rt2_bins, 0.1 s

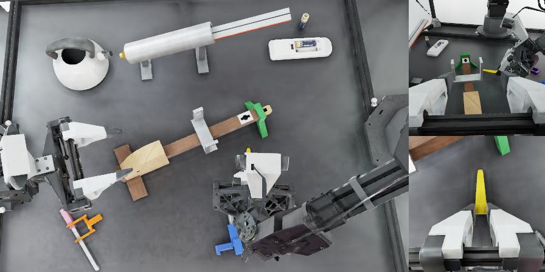R -49 -106 28, 63 -6 -78, -10 -99 -1, 14. L -22 126 189, 22 -97 -13, -97 -23 1, 62. Camera -164 -5 782, 26 -2 -97, -7 -100 0

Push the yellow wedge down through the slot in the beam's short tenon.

0 128 127 133 126 128 128 255 128 128 128 128 128 128 0
